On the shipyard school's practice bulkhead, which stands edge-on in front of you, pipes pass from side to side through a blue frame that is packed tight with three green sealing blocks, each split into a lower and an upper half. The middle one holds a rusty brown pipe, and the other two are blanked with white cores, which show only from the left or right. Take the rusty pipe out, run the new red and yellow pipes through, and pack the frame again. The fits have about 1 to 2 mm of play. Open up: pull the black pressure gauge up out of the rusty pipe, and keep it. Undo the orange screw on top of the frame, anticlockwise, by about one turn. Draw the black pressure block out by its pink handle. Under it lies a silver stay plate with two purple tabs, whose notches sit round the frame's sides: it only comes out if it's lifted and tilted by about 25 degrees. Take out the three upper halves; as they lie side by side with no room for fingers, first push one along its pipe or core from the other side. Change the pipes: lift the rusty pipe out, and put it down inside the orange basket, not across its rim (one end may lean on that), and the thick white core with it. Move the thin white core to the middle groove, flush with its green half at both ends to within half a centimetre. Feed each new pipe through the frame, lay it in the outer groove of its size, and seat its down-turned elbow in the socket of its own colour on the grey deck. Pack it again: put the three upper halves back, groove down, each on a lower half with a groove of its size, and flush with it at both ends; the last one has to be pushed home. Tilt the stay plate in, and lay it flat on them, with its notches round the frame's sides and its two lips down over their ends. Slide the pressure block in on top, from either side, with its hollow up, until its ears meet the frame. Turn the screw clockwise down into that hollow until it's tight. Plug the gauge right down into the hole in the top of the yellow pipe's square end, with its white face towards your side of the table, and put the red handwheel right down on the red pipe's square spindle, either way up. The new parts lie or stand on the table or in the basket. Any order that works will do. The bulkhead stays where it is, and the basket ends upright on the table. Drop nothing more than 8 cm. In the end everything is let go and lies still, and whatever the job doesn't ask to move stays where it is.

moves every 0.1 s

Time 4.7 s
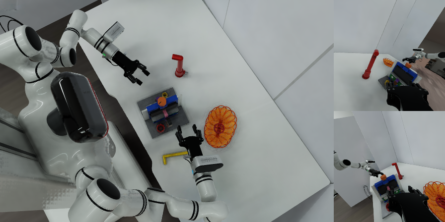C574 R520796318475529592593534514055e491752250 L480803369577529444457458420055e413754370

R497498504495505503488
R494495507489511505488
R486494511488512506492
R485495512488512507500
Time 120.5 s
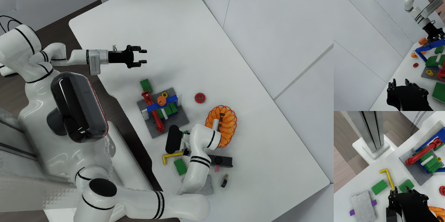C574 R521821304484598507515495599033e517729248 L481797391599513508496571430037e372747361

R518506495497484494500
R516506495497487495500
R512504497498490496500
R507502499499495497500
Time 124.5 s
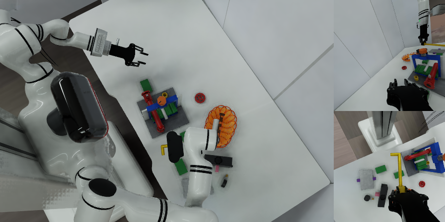C574 R529797304502599515490485598021e522717239 L481797388592537487472538412029e367732384

R501463502505502497490 L501498500491503507500
R502477499503501498490 L501499500495502504500
R502477500503501498490 L501498499495503504500
R501469501504502498490 L501499497492503506500
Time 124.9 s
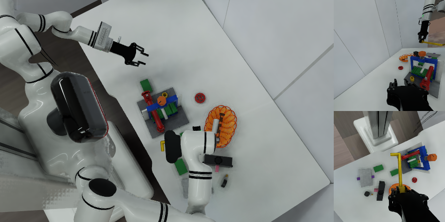C574 R529785305505598521492479597021e523712235 L481797387588542479467525409029e370727393

R501463502505502497490 L501498500492504506500
R501477500503501498490 L501499500495503504500
R501478501503501498490 L501497499495503504500
R500470503504502497490 L501497495492503506500e511490513
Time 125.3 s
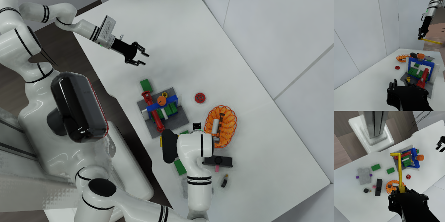C574 R529774307508596527494474596021e523707233 L481797386584546471462512408029e375722399

R501463504505502496490 L502496497491503506500e514490514
R501477501503501498490 L501498497495503503500
R500480508504502498490 L502497496494503504500
R496475516506503497490 L502496493491503506500
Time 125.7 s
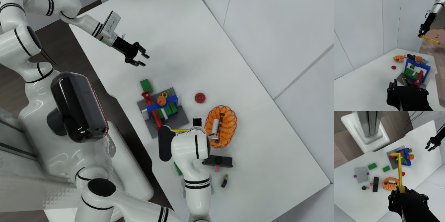C574 R529763310512594533496467594021e524703233 L482796384579549463458499409029e380718404

R495469522507502496490 L504494494491504506500
R494480527506501496490 L504494492491504506500
R493489533506501496490e505504526 L504493490491504506500
R490493536506501497490e504507530 L504493489491504506500
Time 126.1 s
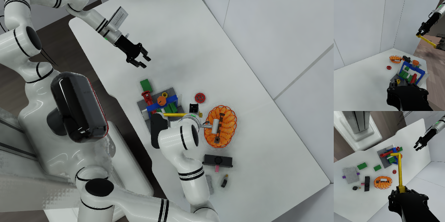C574 R526756321518590541498459591021e526701240 L483794381572550453455482413029e387715408

R492496523504500498490 L503496494495503504500
R493498523504500498490 L503495494495503504500
R492500530505502497490 L502495492491503506500
R489499538506501497490 L504493490490504506500
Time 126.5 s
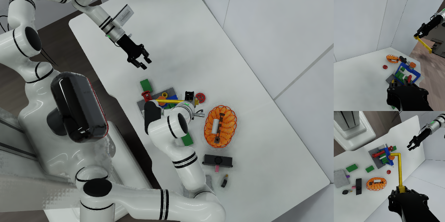C574 R524755332523586546499453589021e527703249 L483792379566550445454470417029e393713411

R492498525504499498490 L504495492494503503500
R493503523504500498490 L504495491494503503500
R493510528505502497490 L502495490491503506500
R488512536507501497490 L504493488490504506500
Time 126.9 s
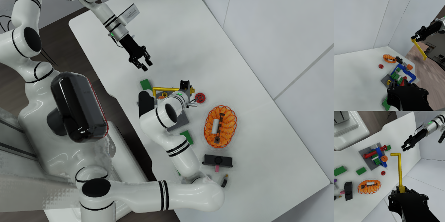C574 R521758343527582551499448585021e526707258 L484791376561549437453457422029e400713412

R492506523505501498490 L503495491494502503500
R494514516504501499490 L503495491494502504500
R497524516506502497490 L502495490491503506500
R493529517506502498490 L505493489491504506500
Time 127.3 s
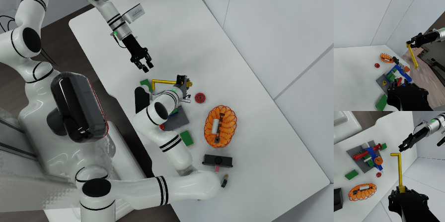C574 R519766350531577556499442581021e523714262 L485789373555546430455446429029e406715411

R494518512504500499490 L503495490493503504500
R497515508503500499490 L502496492495503502500e509508496
R500516505503501499490 L501497493495502503500
R498517504503501499490 L501497492495502503500
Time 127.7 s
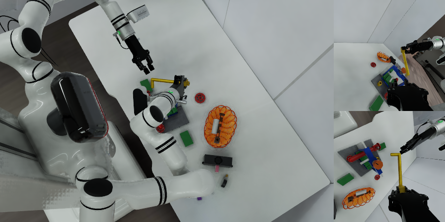C574 R518772353533574559498438579021e520721262 L486787370551543425456439434029e411717410

R498513504503501499490 L501497494496502503500
R498511504 L501498495496502502500
R499508503501501500490e499502500 L501498495497501501500
R500506502 L500499495498501501500
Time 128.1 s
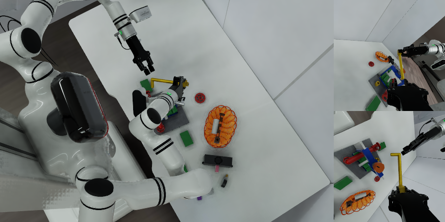C574 R518777354534573560499437577021e519725261 L486787369548541423456435438029e414719409

R500504502501500499490 L500498496498501501500
R500504503 L501499497498501501500
R499506502501500500490 L501499497498501501500
R500505502 L500498497498501502500
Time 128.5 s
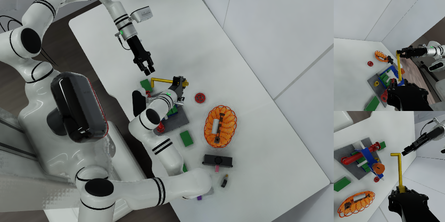C574 R518779355535571561498436577021e518726261 L487787368547541422457433440029e416719409

R500504501501501500490 L500498497
L500499498
Re502496500
Re503495500
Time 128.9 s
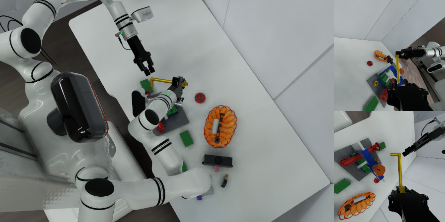C574 R517780356535571561499435576021e518726261 L487786368546540421457432440029e416719409

R502499500
hold
hold
hold
hold
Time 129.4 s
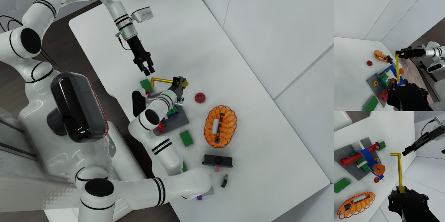C574 R518780356535571561499435576021e518726261 L487786368546540421457432440029e416719408

hold
hold
L504503495499500499500
L507505491
L507505488
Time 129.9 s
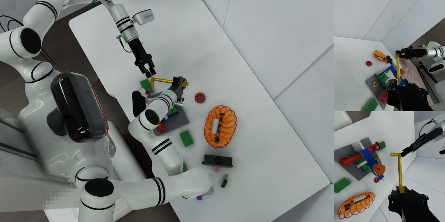C574 R518780356535571561499435576021e518726261 L488788366547539421457432441029e417721408

L506504492
L504504494
L503503496
L502502495
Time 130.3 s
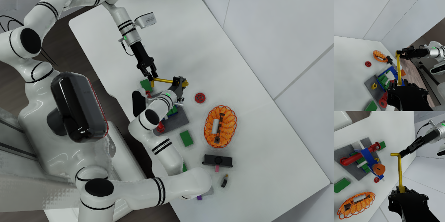C574 R518780356535571561499435576021e518726261 L490789363547539421457432441029e418722407

L502502496
L502503496
L503504496
L502503496
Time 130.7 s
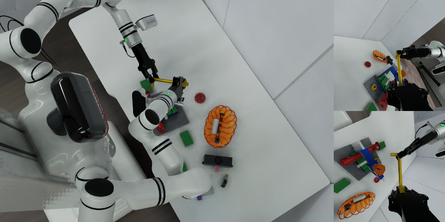C574 R518780356535571561499435576021e518726261 L491790362547539421457432441029e419722407

L501501498
hold
L500500500500500500471
L500501500500500500471
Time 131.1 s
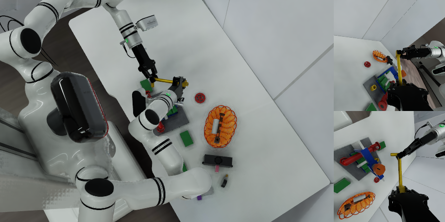C574 R518780356535571561499435576021e518726261 L491790361547539421457432441015e419722406

L500501500500500500483
L500500500500500500489
L500500500500500500489
L500500500500500500489
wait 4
R500500500500500500514
R500500500500500500510
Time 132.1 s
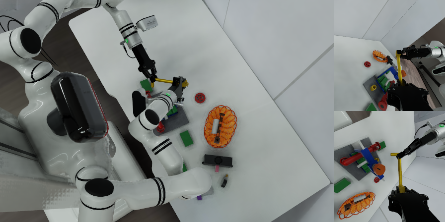C574 R518780356535571561499435576026e518726261 L491790361547539421457432441012e419723406

R500500500500500500509
hold
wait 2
R494490491
R489479482
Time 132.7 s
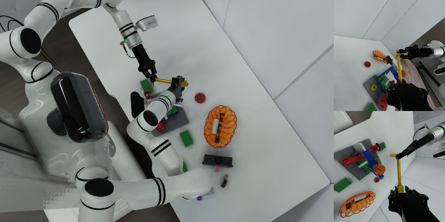C574 R516777353535571561499435576031e519725261 L491790361547539421457432441012e419723406

R489477476
R491479472499501501500
R495488482e506489496
R501506481499505505517e504496486 L499504506504502499490
